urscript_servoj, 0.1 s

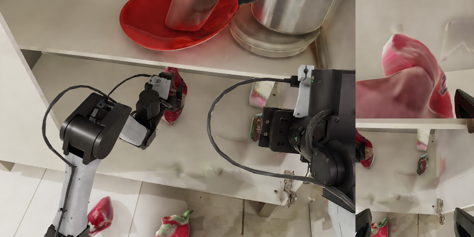R joints 10 64 101 -81 5 5, 239 -201 601, 72 5 -70, 6 -100 0, 81. L joints -16 129 60 63 -6 -1, 555 92 315, 98 -16 -9, -16 -99 1, 79. Camera -93 -54 1031, 58 11 -81, 18 -98 0
servoj([0.1815, 1.1257, 1.7587, -1.4065, 0.0846, 0.0786]) # right
rq_move(44) # right
servoj([-0.2750, 2.2531, 1.0533, 1.1053, -0.1128, -0.0145]) # left
rq_move(49) # left

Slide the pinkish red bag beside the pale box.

servoj([0.1816, 1.1257, 1.7573, -1.4065, 0.0846, 0.0787]) # right
rq_move(42) # right
servoj([-0.2781, 2.2222, 1.0535, 1.0760, -0.1229, -0.0140]) # left
rq_move(155) # left
